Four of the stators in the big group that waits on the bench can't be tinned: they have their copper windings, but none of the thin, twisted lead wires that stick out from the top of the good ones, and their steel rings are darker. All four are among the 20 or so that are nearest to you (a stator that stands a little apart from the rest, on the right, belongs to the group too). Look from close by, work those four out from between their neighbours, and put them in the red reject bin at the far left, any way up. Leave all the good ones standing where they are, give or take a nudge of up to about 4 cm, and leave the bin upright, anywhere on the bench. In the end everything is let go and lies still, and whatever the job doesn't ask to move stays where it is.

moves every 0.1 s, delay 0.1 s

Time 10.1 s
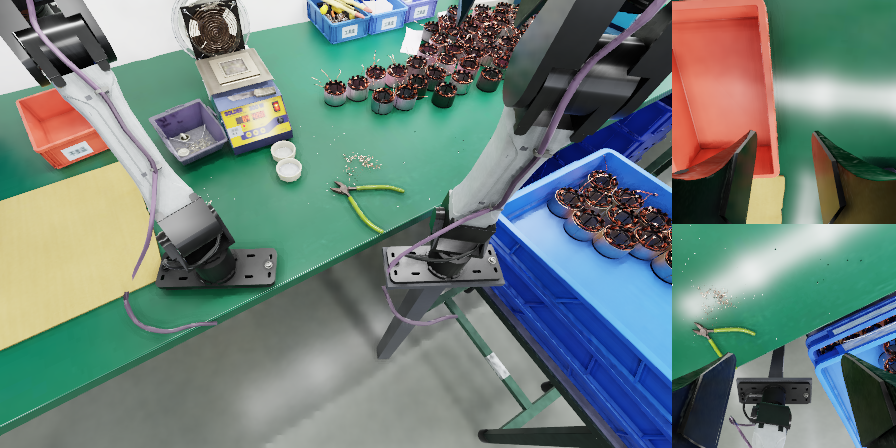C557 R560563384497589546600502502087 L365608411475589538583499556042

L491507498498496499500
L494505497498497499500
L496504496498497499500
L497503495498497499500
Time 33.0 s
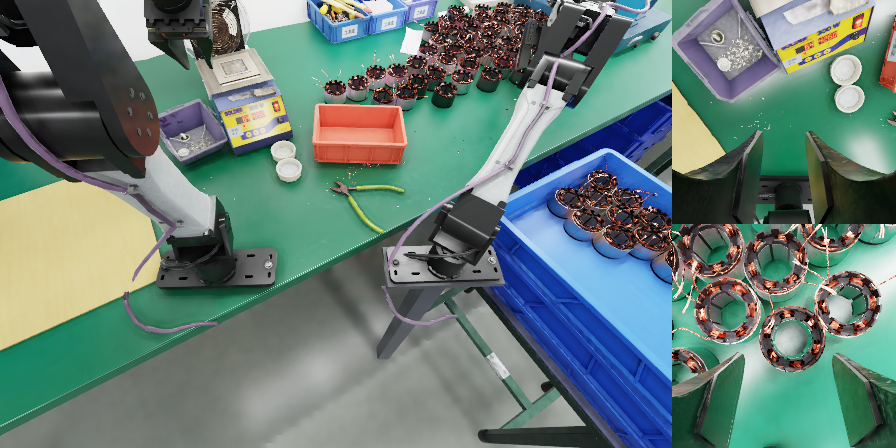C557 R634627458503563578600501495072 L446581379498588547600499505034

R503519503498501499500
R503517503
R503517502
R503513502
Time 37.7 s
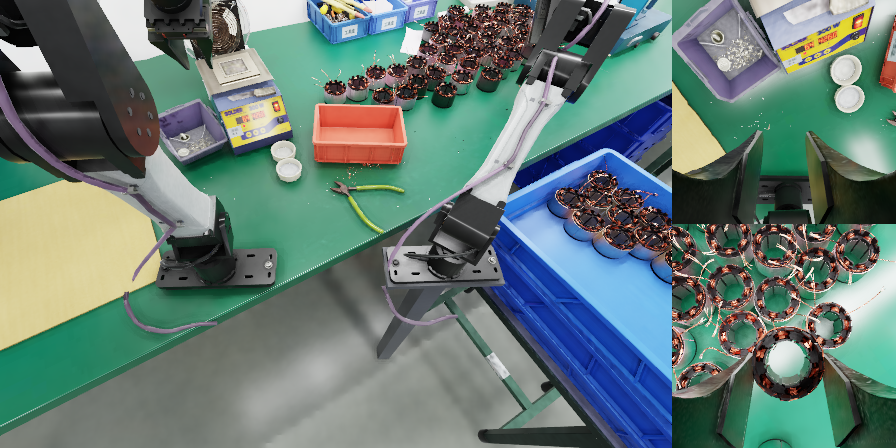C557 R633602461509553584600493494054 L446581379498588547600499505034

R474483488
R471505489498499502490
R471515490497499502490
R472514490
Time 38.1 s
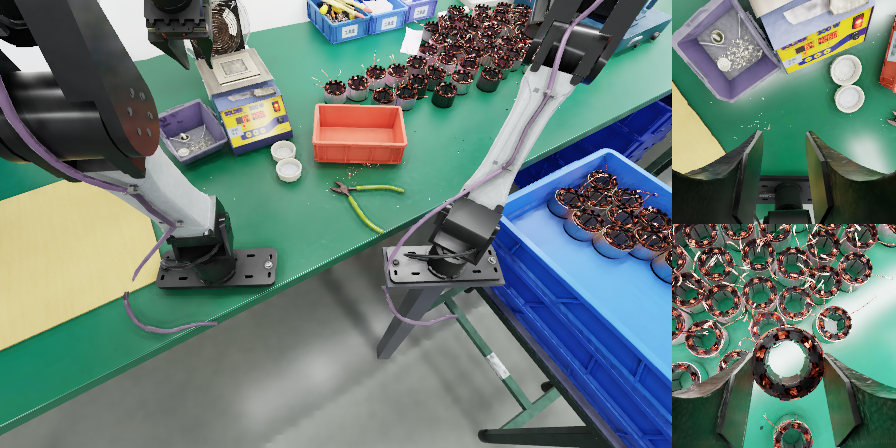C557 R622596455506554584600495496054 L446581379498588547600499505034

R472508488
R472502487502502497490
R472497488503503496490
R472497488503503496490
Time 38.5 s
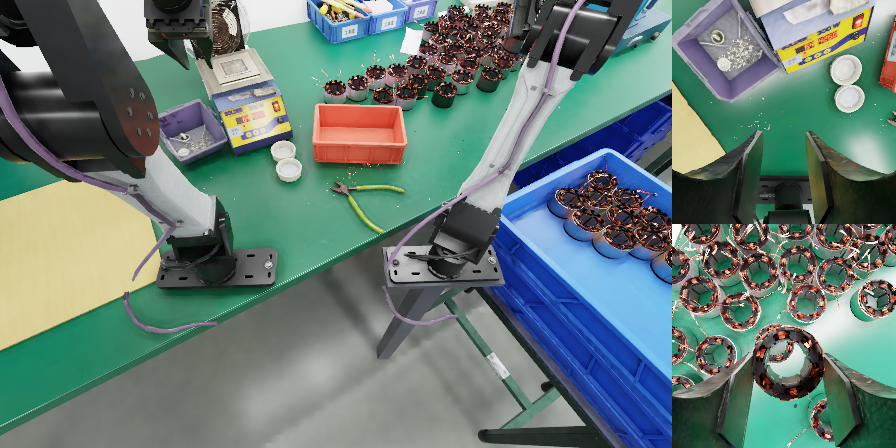C557 R611599449503557582600497498054 L446581379498588547600499505034

R472501488502503497490
R472506486501503498490
R472509486500504498490
R472510485500504498490
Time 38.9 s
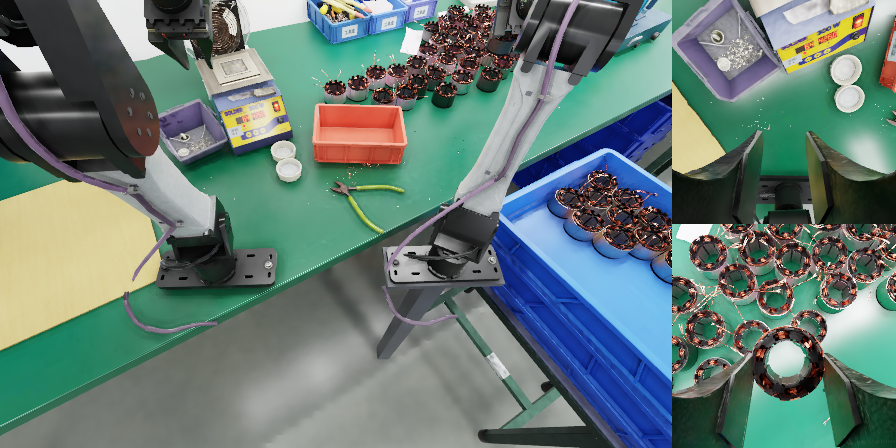C557 R597598442502557582600497499054 L446581379498588547600499505034

R471509485500504498490
R472508485500504498490
R472508485500504498490
R472509485500504499490
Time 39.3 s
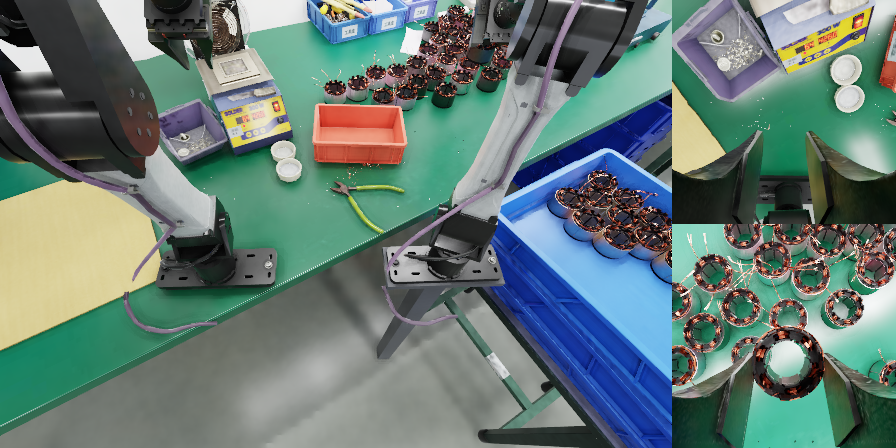C557 R584598435502558581600497500054 L446581379498588547600499505034

R472510484500505499490
R472511484499505499490
R473512484499505499490
R473512485499505499490
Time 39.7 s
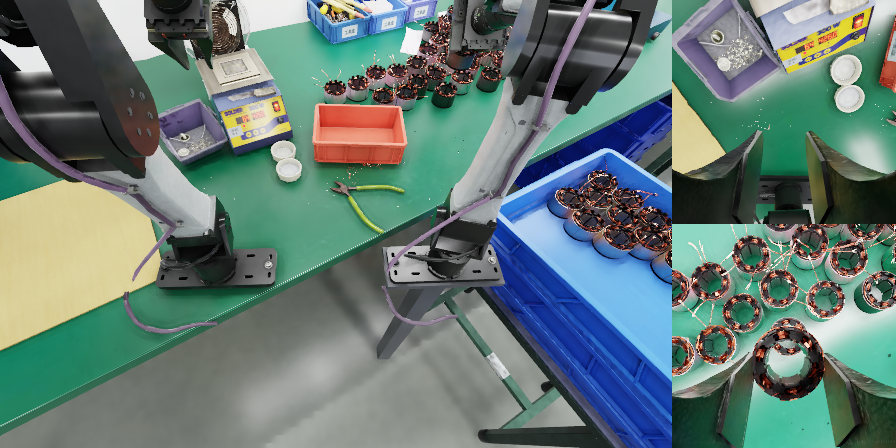C557 R572599429500559581600498501054 L446581379498588547600499505034

R473513484499506498490
R473513484498506498490
R473513484498506498490
R474513484498506499490
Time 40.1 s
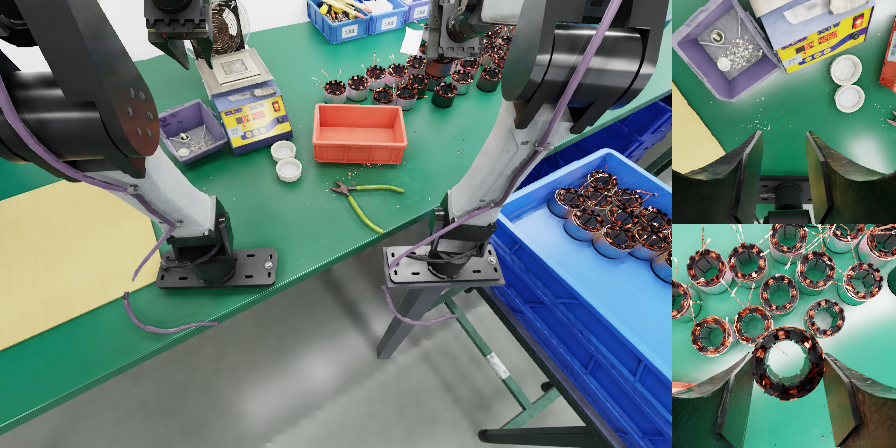C557 R557599422498559580600499503054 L446581379498588547600499505034

R474516482497507499490
R474517481497507499490
R474518480496507498490
R475518479495507498490
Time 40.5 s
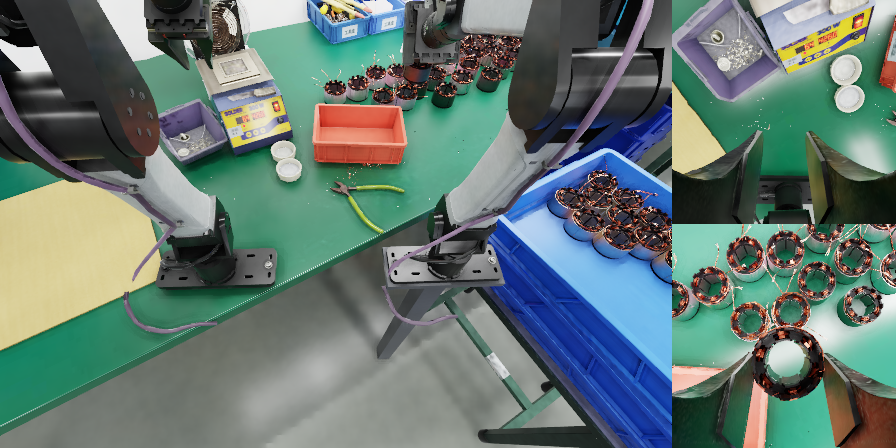C557 R544599416497559581600500504054 L446581379498588547600499505034

R476519479495508498490
R477522477494508497490
R477524476493508497490
R481527477493509496490
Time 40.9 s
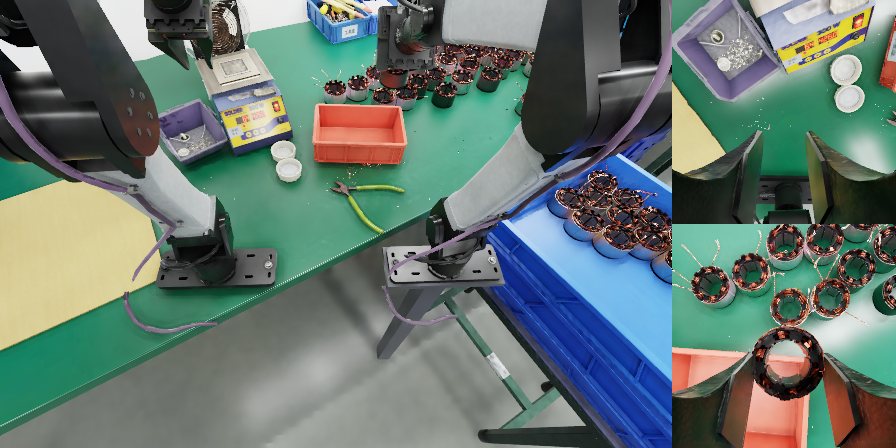C557 R530599409494559581600502506054 L446581379498588547600499505034

R486528480494509496490
R494528484494509495490
R500528487495509495490
R503527490496509494490
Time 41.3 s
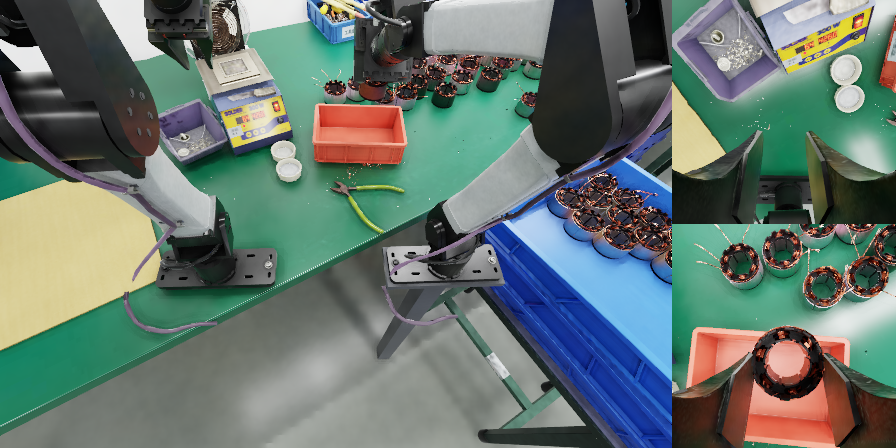C557 R522602405494561579600503505054 L446581379498588547600499505034

R503527492496508494490
R504524494497507494490
R505522497497507494490
R507522498497507494490
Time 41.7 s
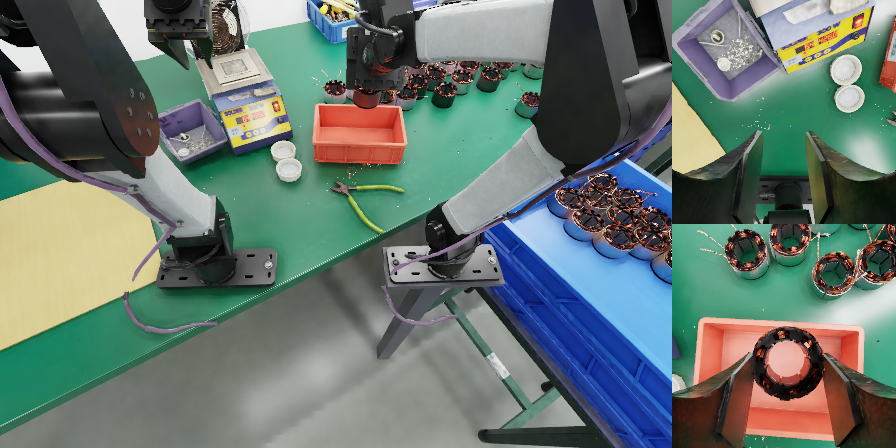C557 R519604402495562579600503503054 L446581379498588547600499505034

R507522498497506494490
R506524498497506494490
R505526497497506494490
R506524499497506494490
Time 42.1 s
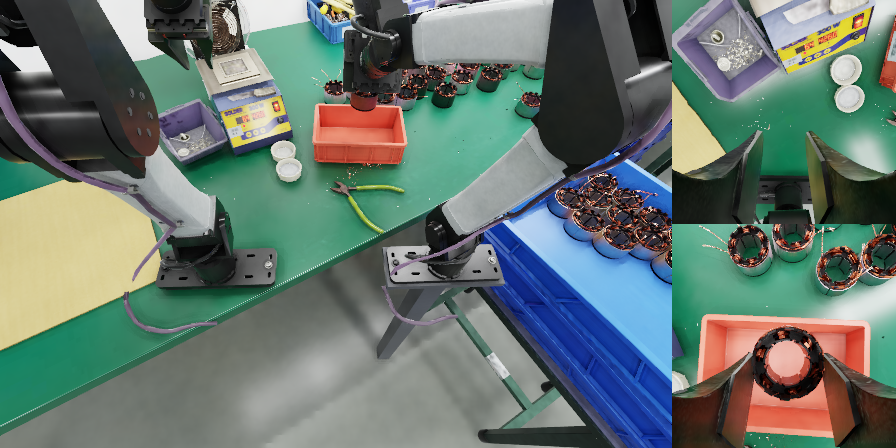C557 R518605401495562578600504503054 L446581379498588547600499505034

R508522501498506494490
R510520503498506493490
R510520503498505493490
R510520503498505493490
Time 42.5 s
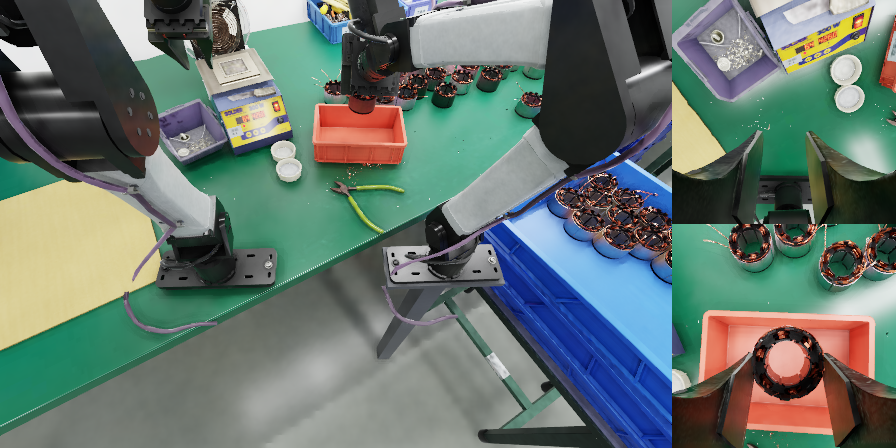C557 R517606400496562578600504502054 L446581379498588547600499505034

R510520503498505494490
R509518502498504494490
R506513501499503496490
R504504502500502498490
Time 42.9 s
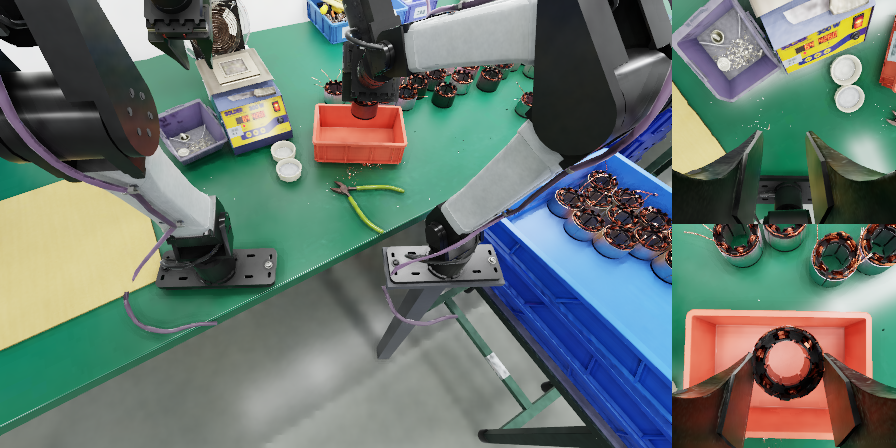C557 R519611400501564577600499499054 L446581379498588547600499505034

R501499502
hold
hold
hold
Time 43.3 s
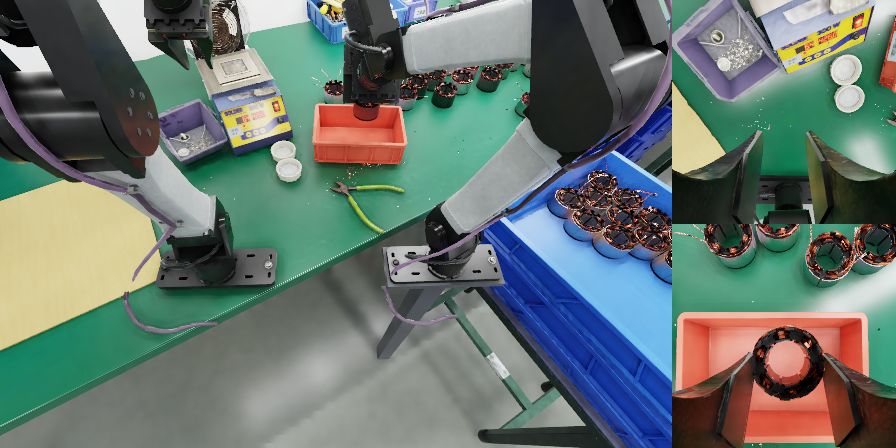C557 R520611400503563577600498498054 L446581379498588547600499505034

hold
R499510501
R499519503
R499528502
R500532501
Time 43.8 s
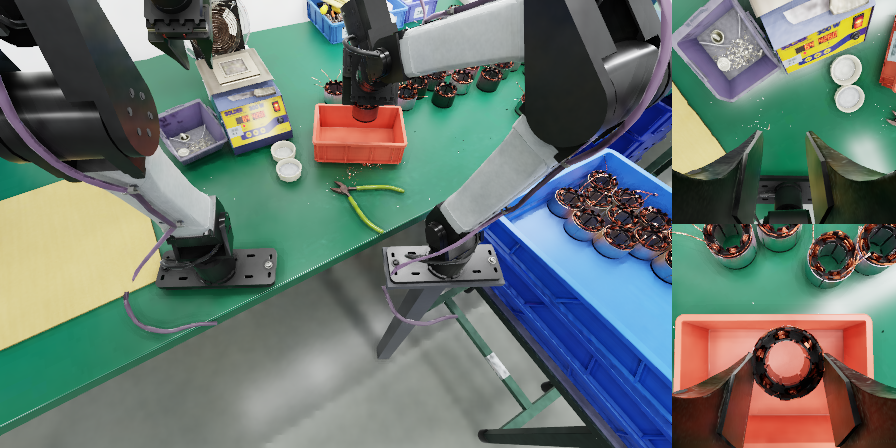C557 R520615401503564577600498498054 L446581379498588547600499505034

R500529501
R499525503
R498520504
R498517504
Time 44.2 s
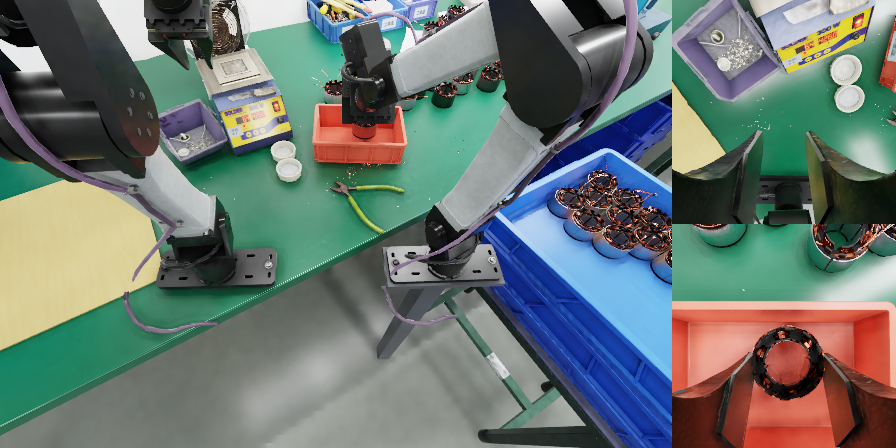C557 R520624400504565576600497498054 L446581379498588547600499505034

R499512503
R499509502
R500505501
R500503500
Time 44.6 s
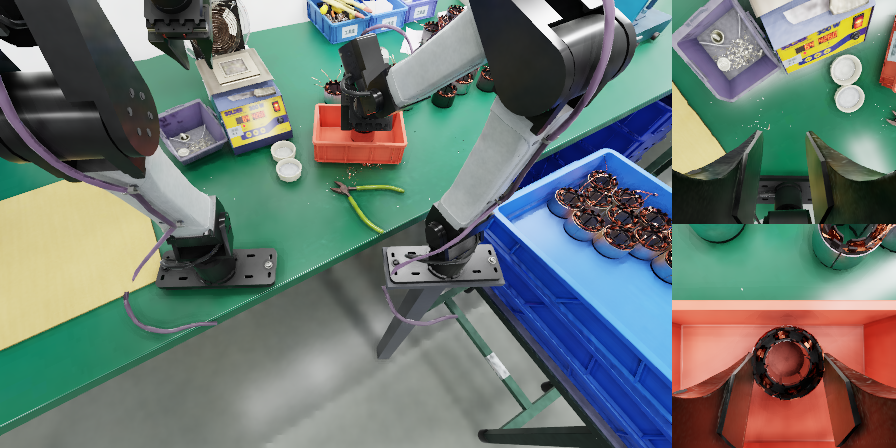C557 R519628401503564577600498498054 L446581379498588547600499505034

R501503499
R501503499
R502504498499500500514
R502504497499500499510
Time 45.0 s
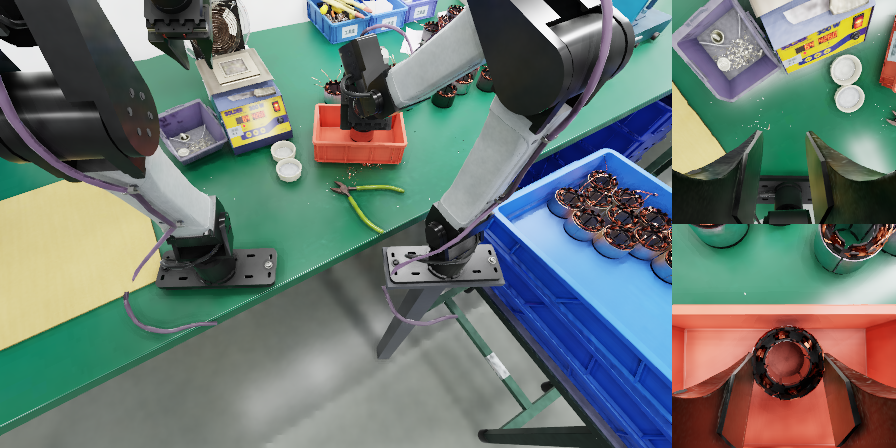C557 R519628402502563578600499498054 L446581379498588547600499505034

R502504497499500499509
R504507495497500498500
R504509493496500498500
R504509493496500498500
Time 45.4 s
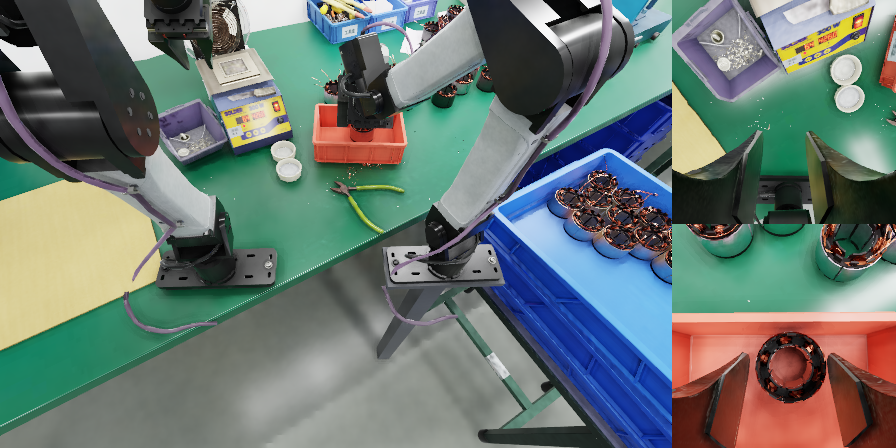C557 R519627403502561579600500497064 L446581379498588547600499505034

R503494493496500498500
R503478494497500498500
R505461498496500499500
R505443505
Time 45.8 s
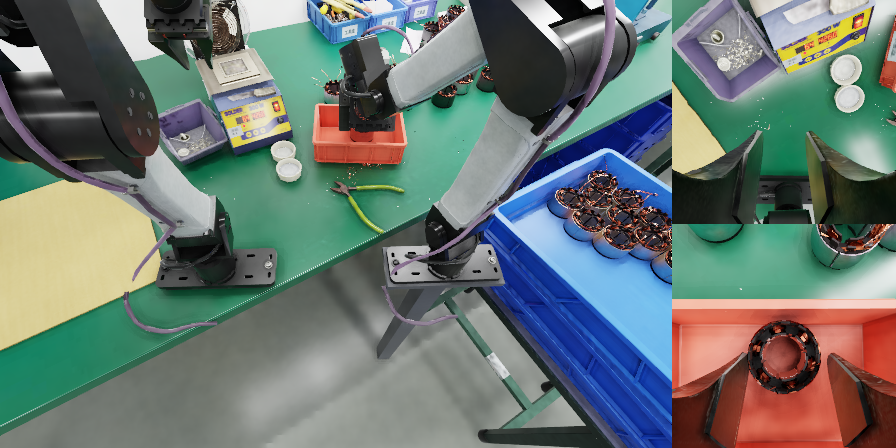C557 R520627401503564577600498498064 L446581379498588547600499505034

R511441510497499501500
R521452509492498500500
R529470508487497498500
R530482508485495498500
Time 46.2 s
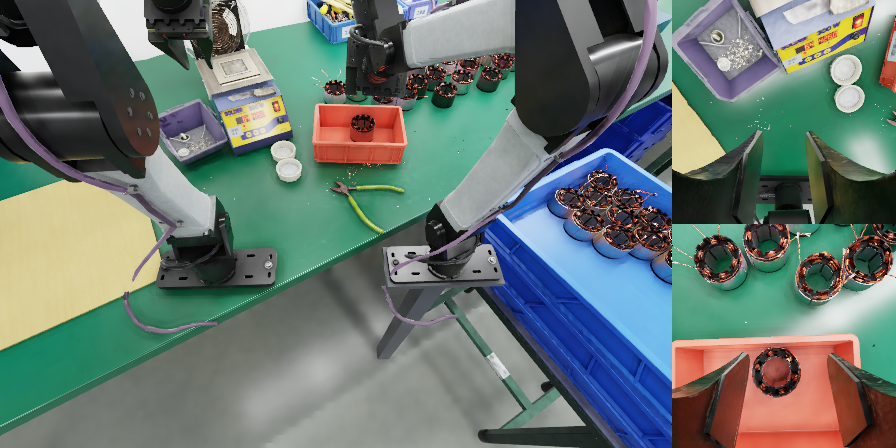C557 R526608408506563577600500493064 L446581379498588547600499505034

R529494509483493499500
R528504510482492499500
R528509511482491500504
R527507511483491501500
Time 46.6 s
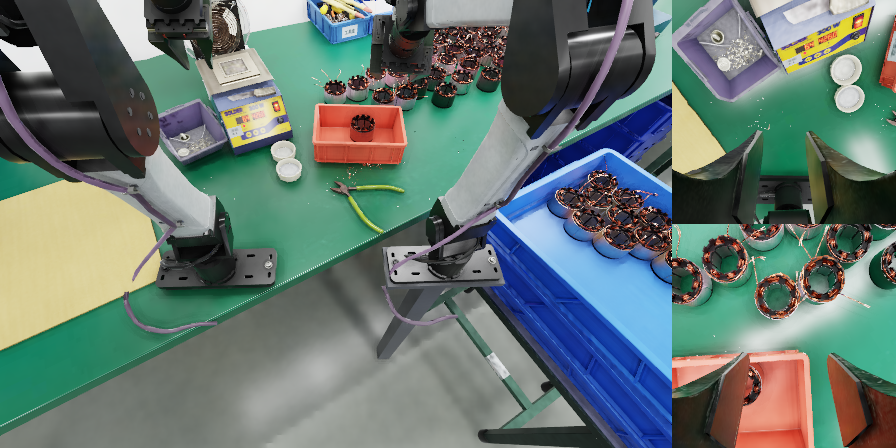C557 R537606414507571570600498492065 L446581379498588547600499505034

R526504514485491502505
R525502515485492502500
R525503514485492502500
R526504513485492502500
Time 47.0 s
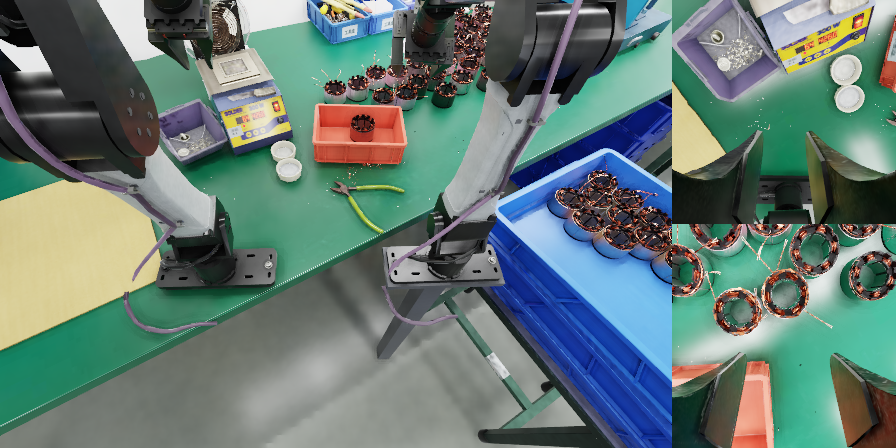C557 R550608422507580559600496493069 L446581379498588547600499505034

R527505511485492503500
R527505511484492503500
R525506510484493503505
R523507508485493503505
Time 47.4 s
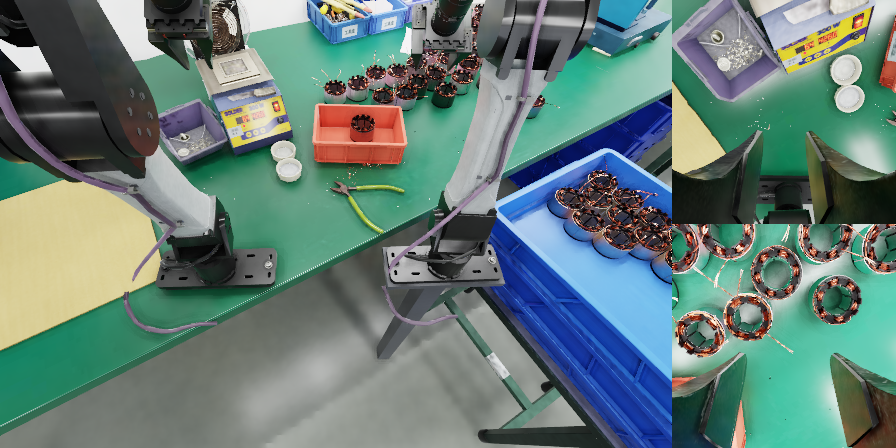C557 R560609430506585552600496495070 L446581379498588547600499505034

R512507499487493504500
R510509496488494504500
R508509496488494504500
R510508501489495504500
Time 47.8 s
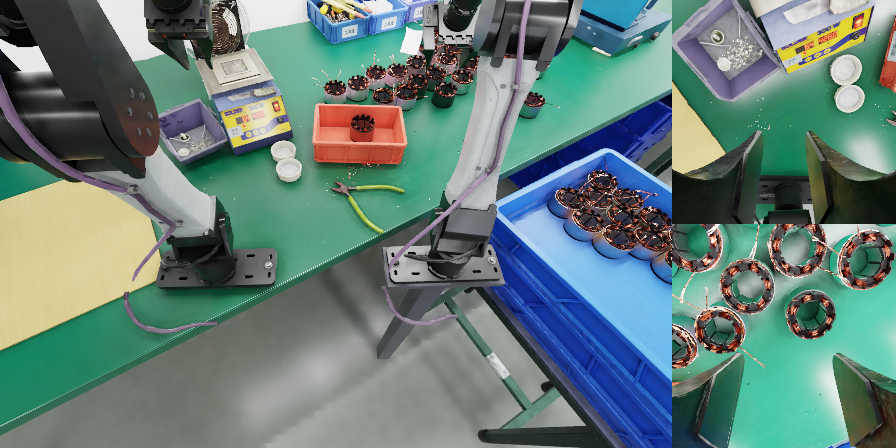C557 R568611434505590543600495498073 L446581379498588547600499505034

R507507497491496504500
R504507494491496504500
R502506493492496504500
R502504497493496504500
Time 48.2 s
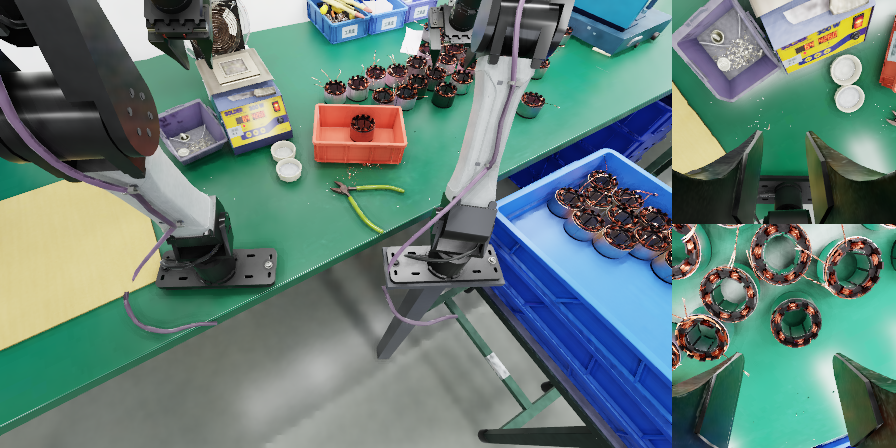C557 R572613437505592539600495499073 L446581379498588547600499505034

R502506496493497505500
R502506495493497505500
R500505494493497505500
R499505494493497504500
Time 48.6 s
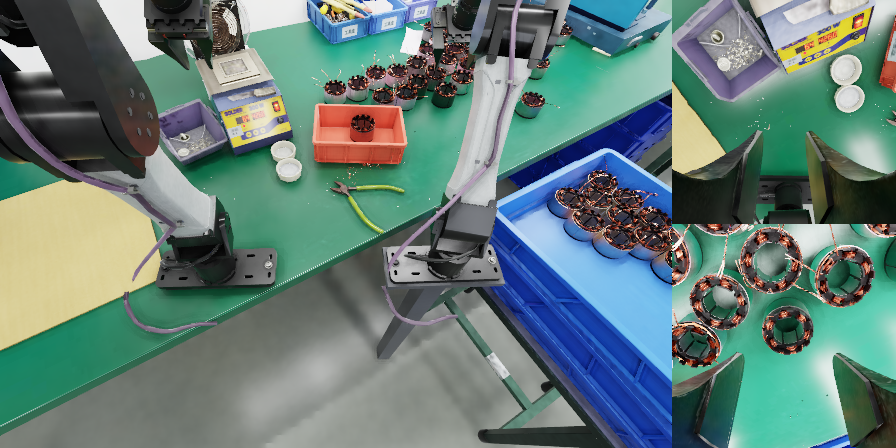C557 R574614438505593537600495499073 L446581379498588547600499505034

R500505494493497504500
R499504493494497504500
R498503492494497504500
R497503491495497504500
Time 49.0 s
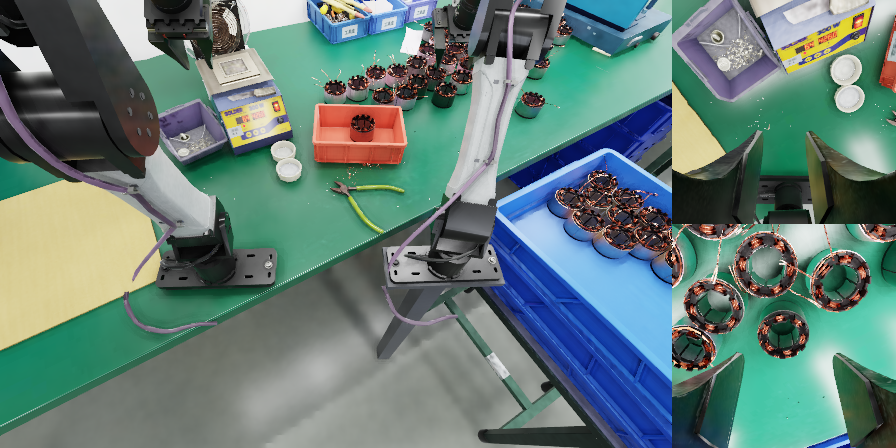C557 R575615439505593535600495500073 L446581379498588547600499505034

R496502492495497504500
R496502492496497504500
R496502492496498505500
R496502493496498504500
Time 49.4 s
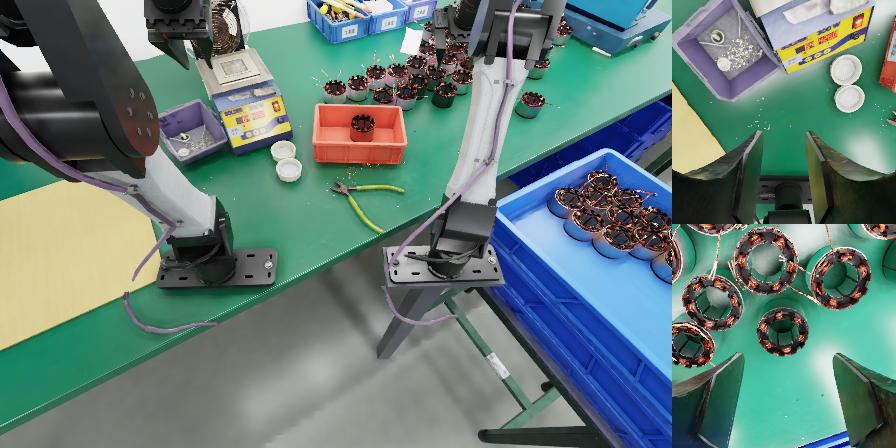C557 R575615438504594535600496501073 L446581379498588547600499505034

R497502495497499503500
R497502497
R498501498
hold
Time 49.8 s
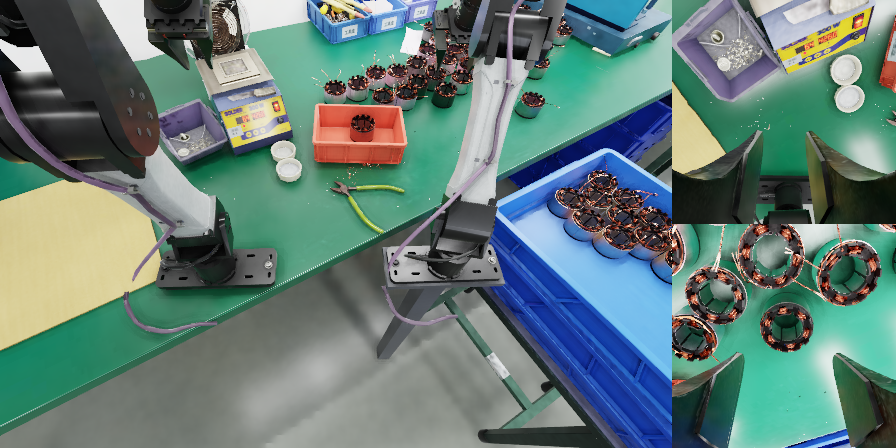C557 R574616437500595532600499502073 L446581379498588547600499505034

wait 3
R500509501
R500519500
R499528499
R500530502
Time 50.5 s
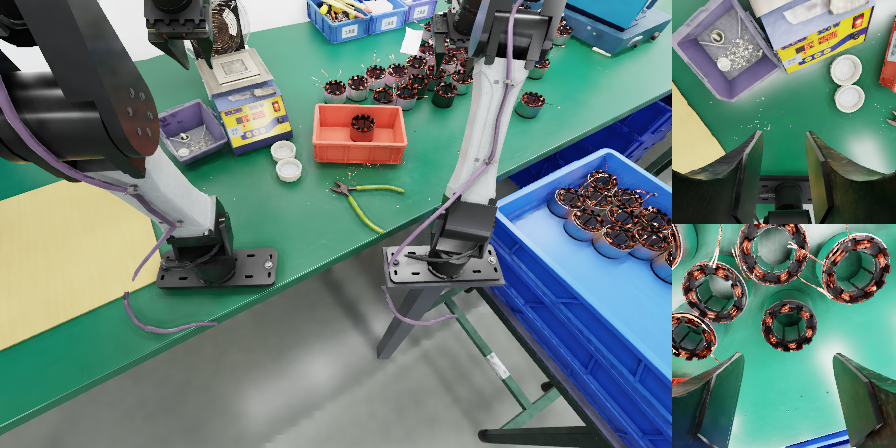C557 R574619435500596529600500502073 L446581379498588547600499505034

R501524507504500499500
R502521510506500499500
R501518510505500499500
R501516509505500499500
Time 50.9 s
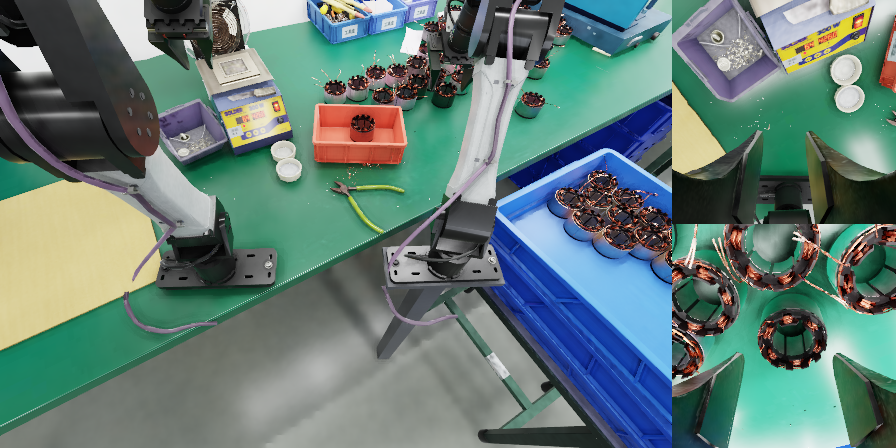C557 R574627434499596528600500502073 L446581379498588547600499505034

R501512509505500499500
R501512506504500499500
R500509506503500499500
R501506506503500499500
